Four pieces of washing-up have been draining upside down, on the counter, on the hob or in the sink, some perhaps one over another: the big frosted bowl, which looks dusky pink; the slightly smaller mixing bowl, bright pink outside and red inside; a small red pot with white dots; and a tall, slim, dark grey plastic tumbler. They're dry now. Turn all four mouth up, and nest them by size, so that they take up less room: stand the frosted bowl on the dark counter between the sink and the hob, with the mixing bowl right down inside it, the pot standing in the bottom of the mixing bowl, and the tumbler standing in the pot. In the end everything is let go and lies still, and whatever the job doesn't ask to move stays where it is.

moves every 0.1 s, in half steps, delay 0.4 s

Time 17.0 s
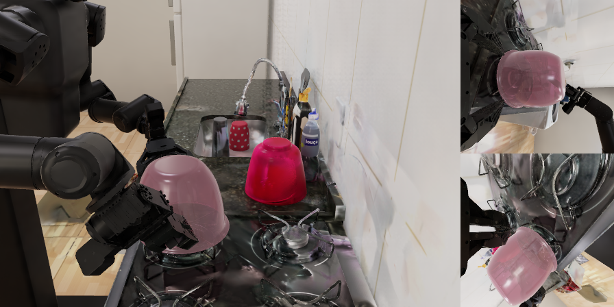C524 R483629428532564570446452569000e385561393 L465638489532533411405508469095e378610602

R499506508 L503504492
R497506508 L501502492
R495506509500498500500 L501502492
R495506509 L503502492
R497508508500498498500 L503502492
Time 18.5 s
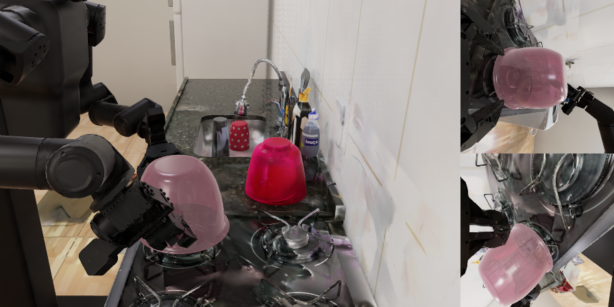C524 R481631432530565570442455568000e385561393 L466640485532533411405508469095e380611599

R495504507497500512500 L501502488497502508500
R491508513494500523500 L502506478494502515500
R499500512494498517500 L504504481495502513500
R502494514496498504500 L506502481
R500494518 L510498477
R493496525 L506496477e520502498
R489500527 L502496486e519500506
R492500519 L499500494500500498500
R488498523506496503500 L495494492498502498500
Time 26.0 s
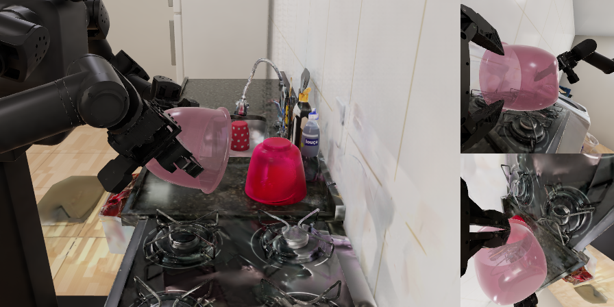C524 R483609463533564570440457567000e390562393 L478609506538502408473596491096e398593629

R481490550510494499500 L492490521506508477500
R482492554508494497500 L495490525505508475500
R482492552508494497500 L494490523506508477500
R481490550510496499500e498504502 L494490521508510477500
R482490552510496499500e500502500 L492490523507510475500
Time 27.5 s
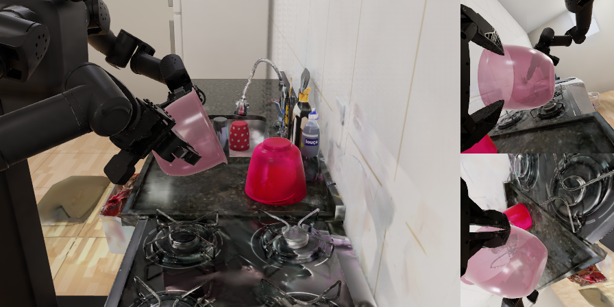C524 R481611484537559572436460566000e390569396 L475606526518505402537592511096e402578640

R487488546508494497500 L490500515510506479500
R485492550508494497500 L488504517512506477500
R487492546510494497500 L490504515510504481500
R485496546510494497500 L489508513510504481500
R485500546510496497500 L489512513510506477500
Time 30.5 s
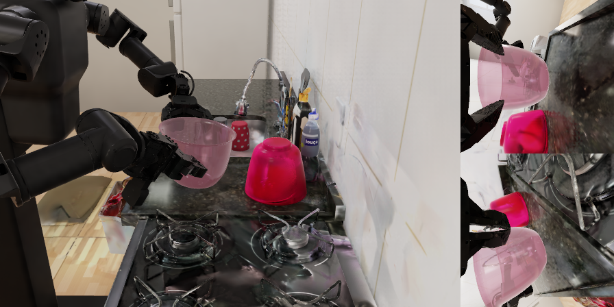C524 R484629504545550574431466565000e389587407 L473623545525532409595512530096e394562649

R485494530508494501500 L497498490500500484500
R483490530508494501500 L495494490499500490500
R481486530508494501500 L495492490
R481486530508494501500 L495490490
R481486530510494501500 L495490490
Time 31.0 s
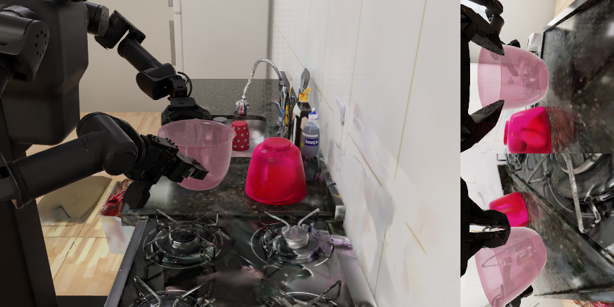C524 R485631504546549574431467565000e389588408 L473625545528533410595502530096e393563649

R481484530510494501500 L495490490
R479486528508492503500e504498498 L495490490
R481486528508492503500 L495490490
R481484528508494501500 L495490490
R481484528508494501500 L495490490
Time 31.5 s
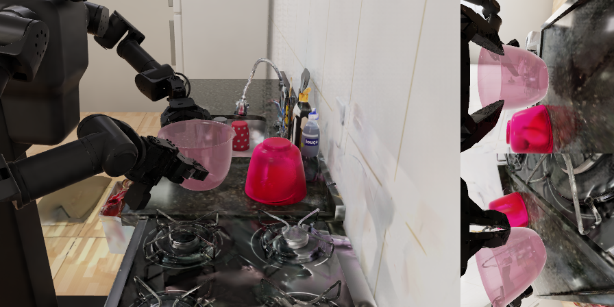C524 R485631505546549574431467565000e388588408 L473625545529533410595500531096e393563649

R479484528508494501500 L495490489
R481496528508494501500 L495502489
R481508528508494501500 L495514490
R479504528508494503500 L495508490
R481500528508494503500 L495504489
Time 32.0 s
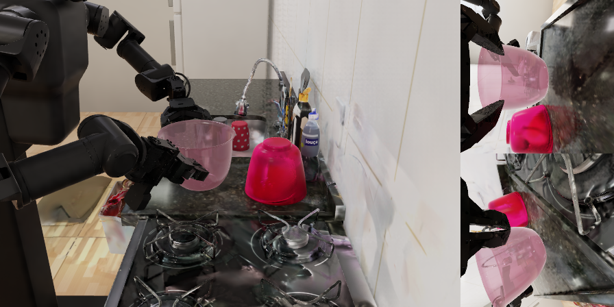C524 R485631505546549574431467564000e389587408 L473625545529533410595500531096e393564649

R483502528508494501500 L497504488
R481502528508494501500 L497504488
R481498528508494503500 L495502490
R486498522506496503500 L497500492
R494496515504498502500 L499496494498500500500
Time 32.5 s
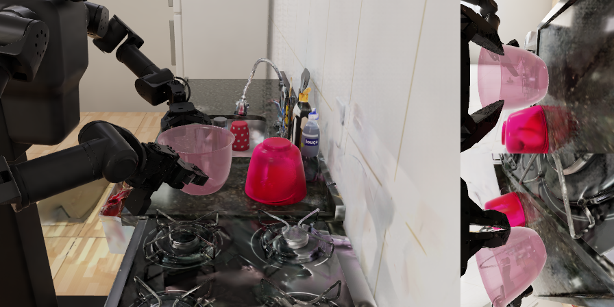C524 R485635505546549574431467564000e388588408 L473629545529533410595500531096e392567647

R497496510502500500500 L500496496
R495496513 L498496496
R497494506 L496496502
R498494500 L495496509
R501496494 L493498511
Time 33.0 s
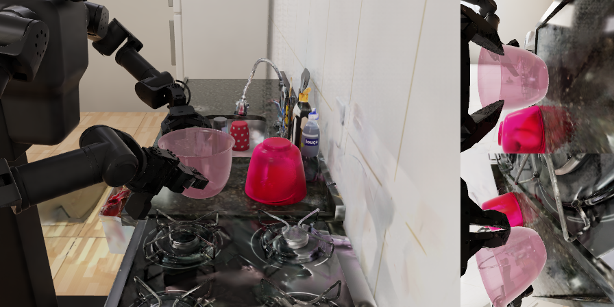C524 R485637505546549574431467564000e388589409 L473632545529533410595500531096e391569646

R505500489 L495500513
R505502487 L497502512
R503500492 L499502508
R503500492 L499500508
R503500492 L497500510
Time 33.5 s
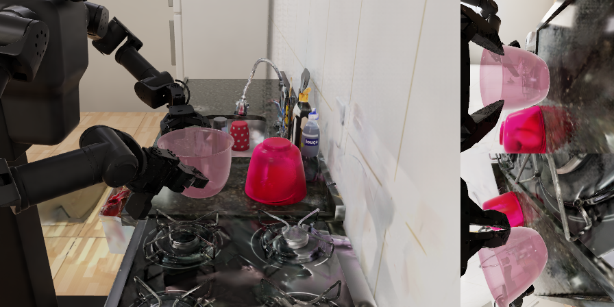C524 R485637504545548575431466563000e388589409 L472631547529532410595500530096e391568647

R503502492 L497500512
R503500492 L497500512
R503500490 L497500512
R503500490 L497502510
R503502490 L497502510
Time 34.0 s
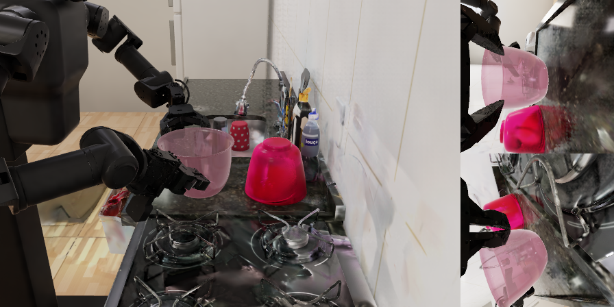C524 R486637502545548575431466563000e388588408 L471631549529532410595500530096e391567648

R503500490 L497500512
R503500490 L497500512
R503500490 L497500510
R503500492 L497500510
R502500496 L499500506
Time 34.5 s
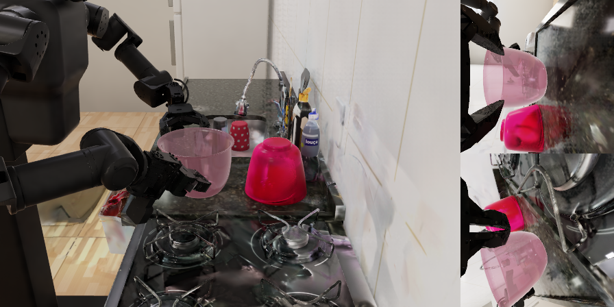C524 R486637500545548575431466563000e388587407 L471631551529532410595500530096e391565648

hold
hold
hold
hold
hold
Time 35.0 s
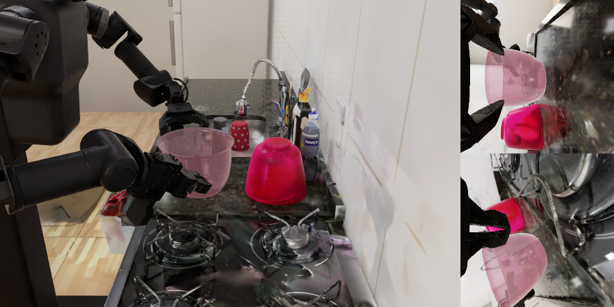C524 R487637499545548575431466564000e389586407 L470631553529532410595500530096e391563649

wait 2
R535474506498500500532 L529478511
R568446515498500500532 L557454522
R595420522501500494540 L576440530
R597420522501500494540 L576442530
R595420522502500496540 L576442530
R593418522502500496540 L575438528
R558446516502500496536 L548460517
R523474510502500496523 L521482504
R503498506500500500512
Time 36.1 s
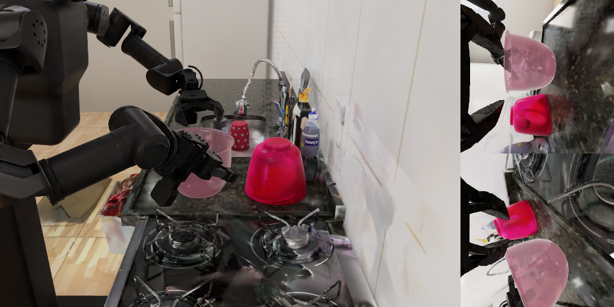C524 R503625501544550575431465564052e403589411 L483620558528533410595502530096e395561649

R500500504
R500498504
hold
hold
L500498496494500505500e500508498
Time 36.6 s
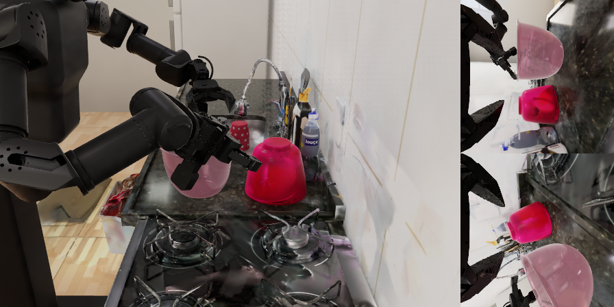C524 R513617503546548575431466564095e414588415 L491614561529533410595500531096e397562649

L496490484473500515500e500538486
L493476473449502526500e501572470
L494462462427506532500e505598451
L500444464413508530500e511608434
L505436471410508524500e516604424
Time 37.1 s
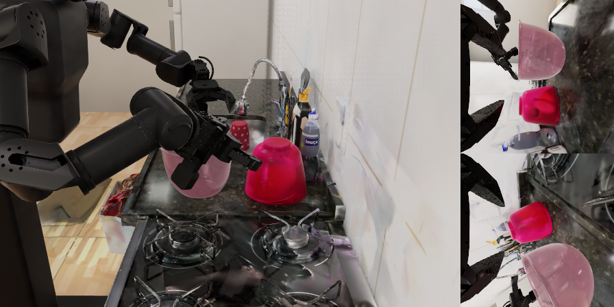C524 R513617504546548575431466564095e414588415 L491613560528529408595505530096e397565647

L506440485417508515500e520588423
L506452495433508509500e521566431
L506474499458504505500e513540454
L506490499484500502500e506516481
hold
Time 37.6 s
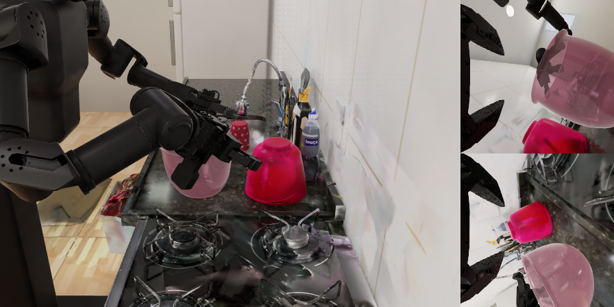C524 R513617504546548575431466564095e414588415 L489599553520465409591542503096e399588634

hold
hold
hold
R507504507498498498500e509502507
R525514525492496499500e533508529
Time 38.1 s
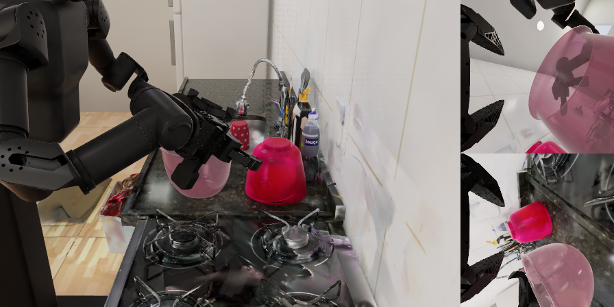C524 R513617504546548575431466564095e415589416 L490594552519443420589544490096e402596625

R546520551484494498500e567512559
R563512582477492494500e596504584
R570496603471488491500e612488602
R568480607466486488500e615470610
R561462600466488486500e602456605
R549460577470490487500e578454588
R532464551483494490500e549464557
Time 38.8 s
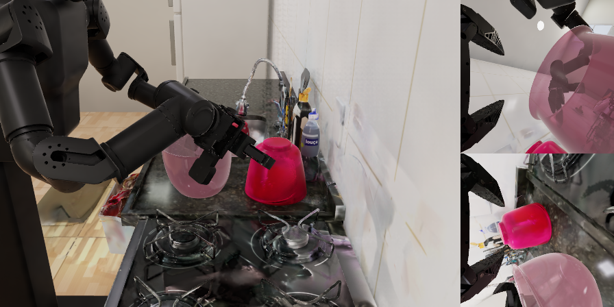C524 R522623514543560568428477566095e428589427 L490594552519443420589544490096e402596625

R513480523493498495500e519484522
R502494504
hold
hold
hold
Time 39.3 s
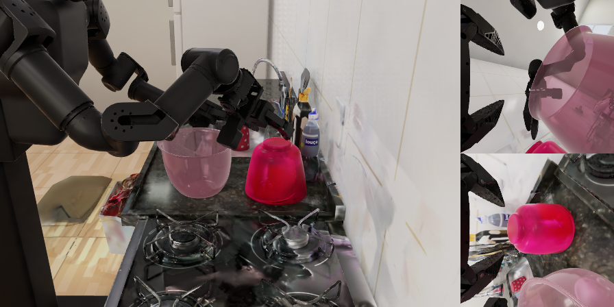C524 R534617532544571555422500563095e447582448 L490594552519443420589544490096e402596625

R504510502
R507522505
R505528508500498502500
R503532508e503494494
R505530506e503494494
R506520497
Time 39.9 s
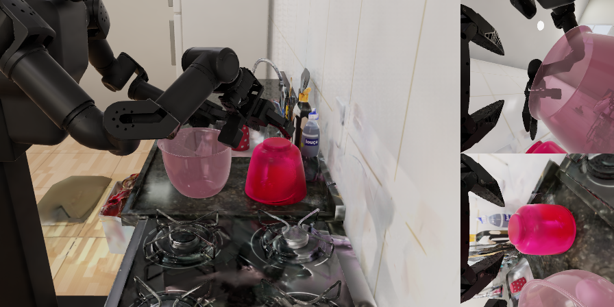C524 R535618532545570555422501563095e448581448 L490594552519443420589544490096e402596625

R504516500
R504516502500498500500
R502516504
R504512500
R502504500500500500460
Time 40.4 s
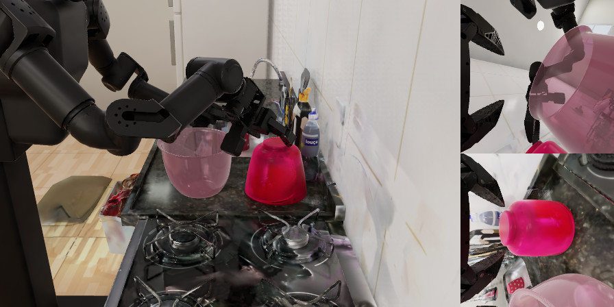C524 R536624534544571555422500562095e448581448 L490594552519443420589544490096e402596625

R500500500500500500460
R500500502500500500460
R500502502500500500460
R500500500500500500460
R500498500
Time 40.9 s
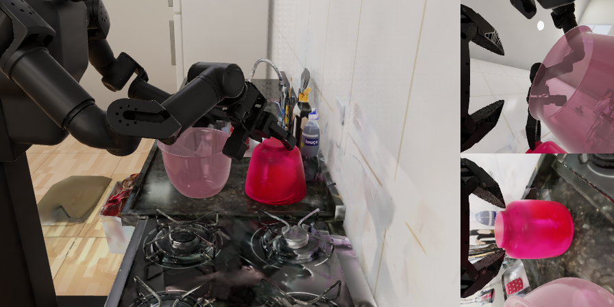C524 R536627535543571556421500562091e448581449 L490594552519443420589544490096e402596625

R500496500
R500488500
R500482500e507486489
R502466502e511480489
R508456495
R511436487500496500490
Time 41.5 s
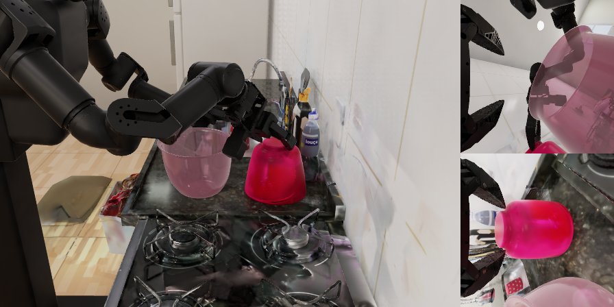C524 R536627535543571555421500561090e449580449 L490594552519443420589544490096e402596625

R514418480502492502490
R526398465502490502490
R527394455503486506490
R520388464505482508490
R511386475509482507490
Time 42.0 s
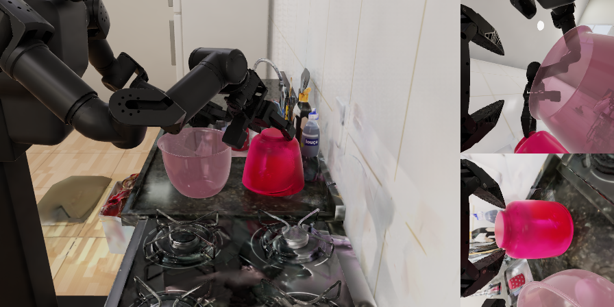C524 R535617534540572557419498559090e452574447 L490594552519443420589544490096e402596625

R496390496513482509490
R485400510515480510490e514430496
R471410529519480510490
R467418534519482510490
R460422541519482510490
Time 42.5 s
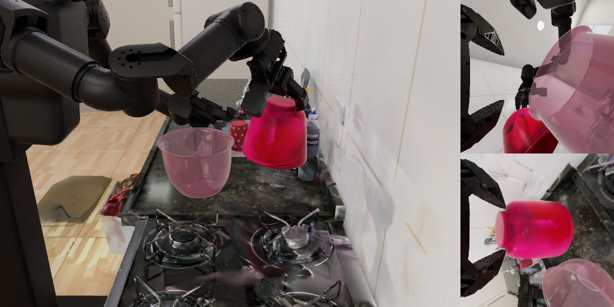C524 R536592528523571567411486544090e458555442 L490594552519443420589544490096e402596625

R461424545517484510490
R467428530511490505490
R476434517
R487456507
R494480505
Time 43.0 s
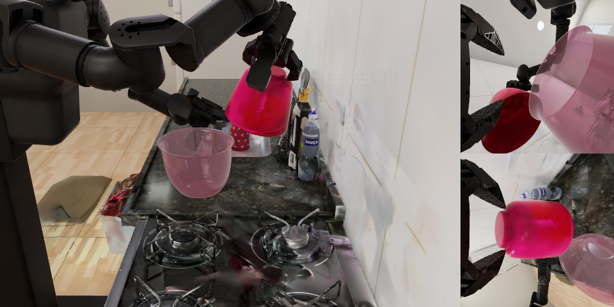C524 R527572536502560580408470524090e461545444 L490594552519443420589544490096e402596625

R498496502
R498496502
R498496502
R498496502
hold
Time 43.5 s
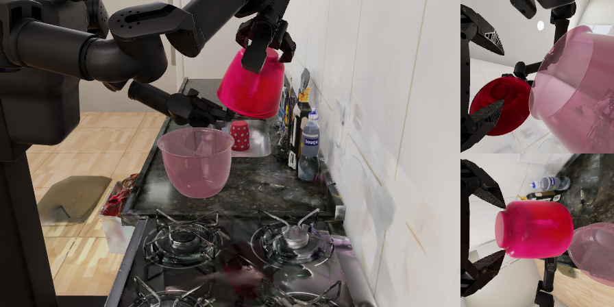C524 R523562539499558582407469521090e462541445 L490594552519443420589544490096e402596625

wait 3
L507482489502500498460
L514462476502500498460
L511452473502502498460
L509456475502502498467
L508468483502502498484
L505476487500502498493
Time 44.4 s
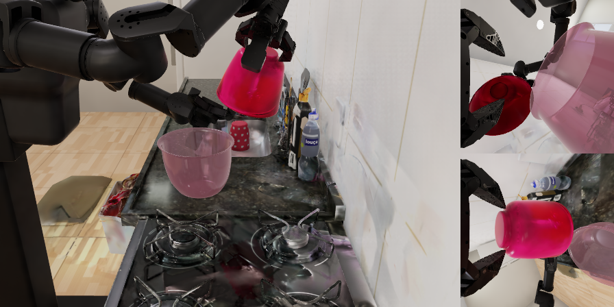C524 R523562540499557582407469521090e462541445 L491592551519444420589544491085e402596626

L503488494500500498460
L500494496500500500460
L500498498500500500463
L498500498500502500482
R500500498500500500460 L500500500500500500495
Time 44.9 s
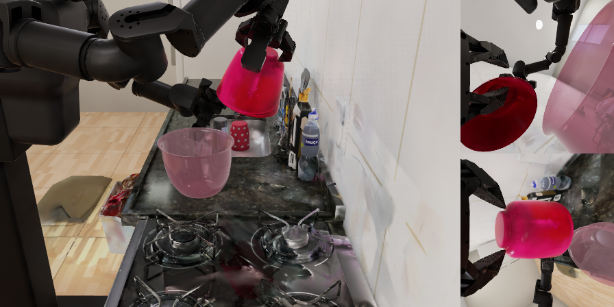C524 R523562540499557582407469521090e462541445 L494583546518445419590543490041e404594627

R500502500500500500460 L498500498500500500495
R500502500500500500460 L498500498500500500495
R500502500500500500460
hold
hold
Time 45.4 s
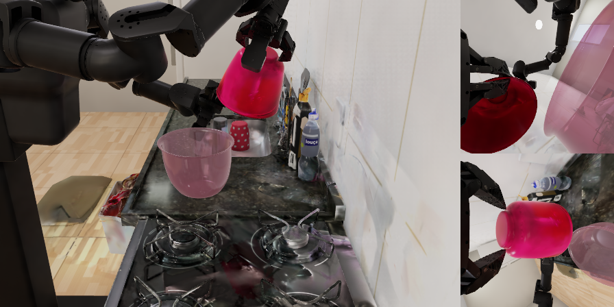C524 R523561540499557582407469521088e462541445 L494583546518445419590543490006e404594627

hold
hold
R500500500500500500514
R500500500500500500508
R500500500500500500507
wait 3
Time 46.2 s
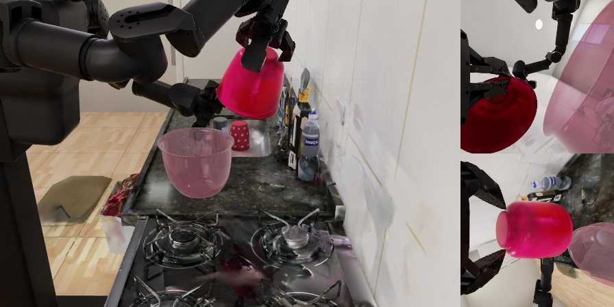C524 R523562540499557582407469521089e462541445 L494583546518445419590543490006e404594627

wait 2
R501494488 L500506502498500502495
R502488478 L498512502498500504495
R503482472 L496516500501500506495
R502486480 L496514498
R502486478 L500502496499500512495
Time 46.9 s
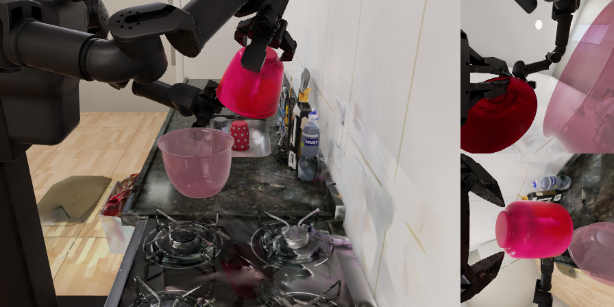C524 R522562540499557582407469520095e461541445 L494583546518445419590543490006e404594627

R501484476 L503492492500500522495
R505482471 L499486490501500524495
R504488477 L497486492500500514495
R504490479 L499484488500500520495
R502488480e494480485 L507480487502500532495
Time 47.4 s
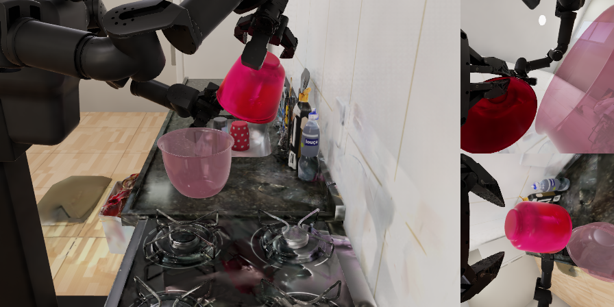C524 R522558534498557582407468520095e461539442 L494585546523446419586551491006e403593628

R502490484e494480487 L499482490500502520495
R507494487 L499482488500500520495
R504498496 L504480485501498530495
L497480488500502520495
L499482488500502522495
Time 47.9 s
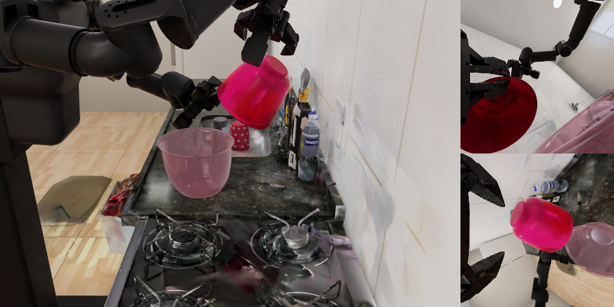C524 R522556530498557582407468520095e460536439 L496581543535453419572569491006e399588634

L506480485502498534495
L499480490502500520495
L495484489500502520495
L505486487502498532495
L500476484502500534495
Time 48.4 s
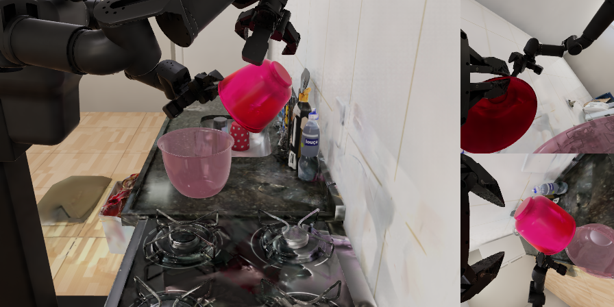C524 R523555529499557582407469521095e459535438 L498578540547463420553585492005e397582639

L498476486502500536495
L499480488504498536495
L499480488504498534495
L497486490502500518495
L497486492500500518495
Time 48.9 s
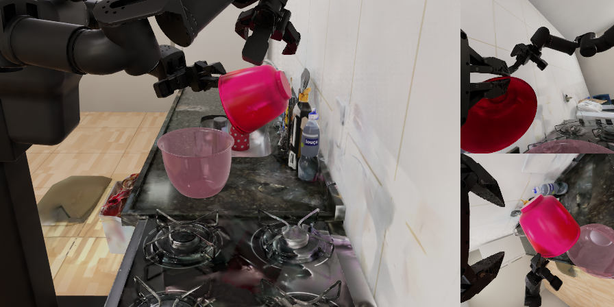C524 R523555529499557582407469521095e459535438 L499574538557479420526596494005e396575643

L503488492502498532495
L499482492502500518495
Re498490496 L499478492502500516495
Re498488496 L503488494503498530495
R502500496 L499480494502500516495
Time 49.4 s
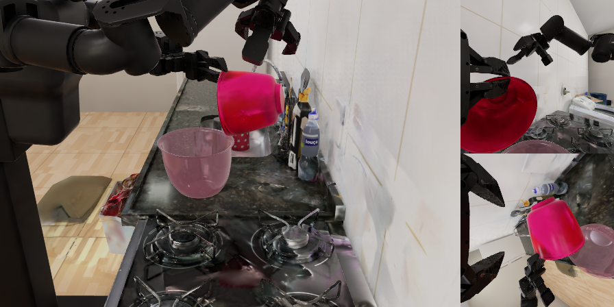C524 R523555529499557582407469521095e459535438 L500572536562498421497600495005e397569646

L499480494502500518495
L501490494503498532495
L501478494502498516495
L501478492502500516495
L499490492503498532495
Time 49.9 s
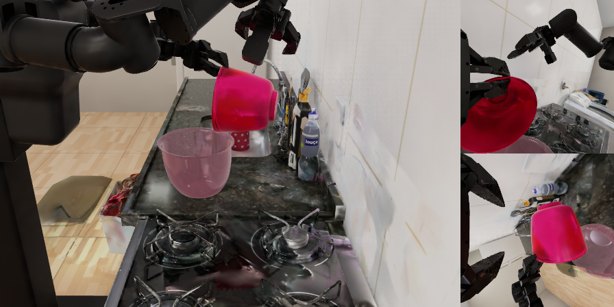C524 R523555529499557582407469521095e459534437 L500571534561514422475597497005e400566647

L501480492502498532495
L501476490502498532495
L503480492502498534495
L501478490502500532495
L505482493503498532495
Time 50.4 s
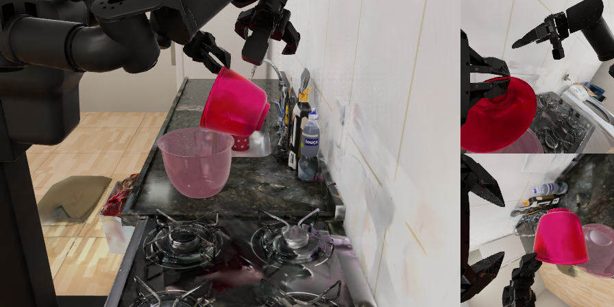C524 R523555529499557582407469521095e459534437 L500570534556533424448586499005e407568645

L506484495503496532495
L503484494504498534495
L502486496504498534495
L504486496504498534495
L504490496504498536495
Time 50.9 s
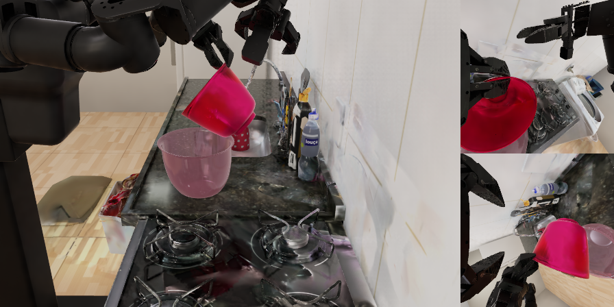C524 R523555529499557582407469521095e459534437 L500570533543553427422563500005e422569638

L504492496504496536495
L504494498504496536495
L502494498504498536495
L502494498504498536495
L502496498504498536496
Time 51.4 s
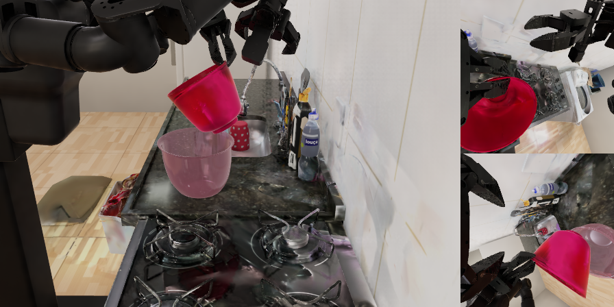C524 R523555529499557582407469521095e459534437 L499569533523568431405532499005e438563630

L502498498504496536495
L504502498503496526495
L504504498502500514495
L500508500501500512495
L500504498501500508496
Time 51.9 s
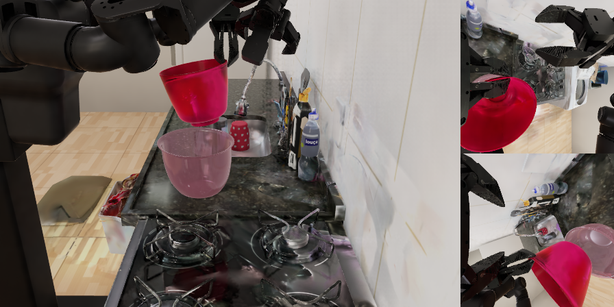C524 R523555529499557582407469521095e459534437 L498569533500575433400497497005e448554622

hold
Le498490504
Le497492506
L502500504
hold
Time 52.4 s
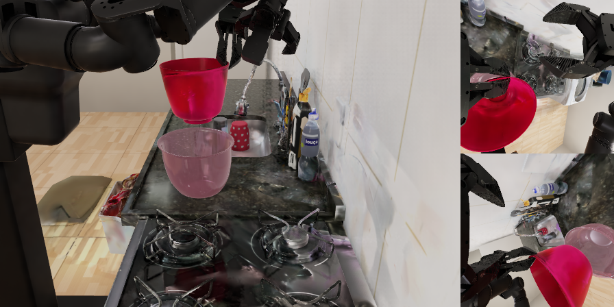C524 R523555529499557582407469521095e459534437 L499570533492575434401485496005e451551619

hold
hold
hold
hold
hold
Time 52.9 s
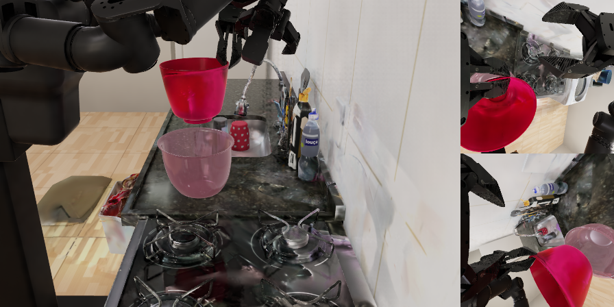C524 R523555529499557582407469521095e459534437 L499570532491575434401485496005e451550619

hold
L500526500
L500552498502500502496
L496572498
L496576496504500504496
L494576499504500504496
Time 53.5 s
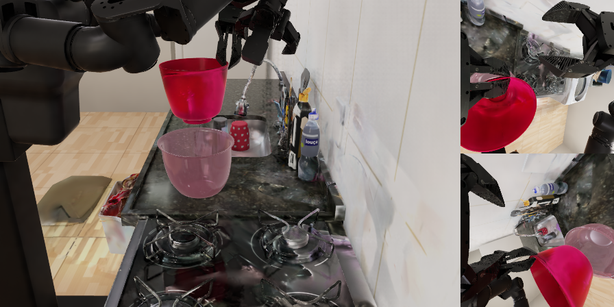C524 R523555529499557582407469521095e459534437 L499571532491575434401485496005e450551620

L494574497
L494576499
L494578501
L494578501
L494574501
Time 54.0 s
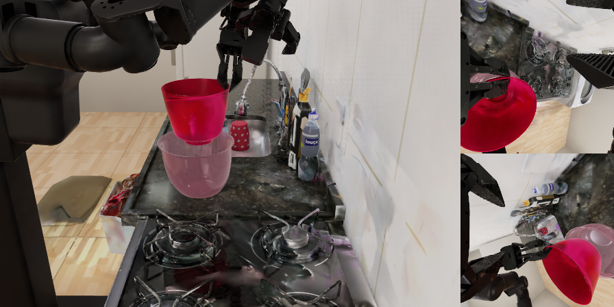C524 R523555529499557582407469521095e459534437 L499587532491576436401485496005e448559620

L494566501
L496548500
L496538500
L498534500
L496532500
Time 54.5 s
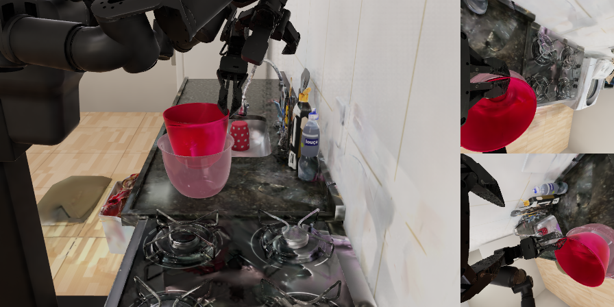C524 R523555529499557582407469521095e459534437 L499605532491577436401485496005e444567621

L496526500
L498516500
L498514500
L498514500
L498516498
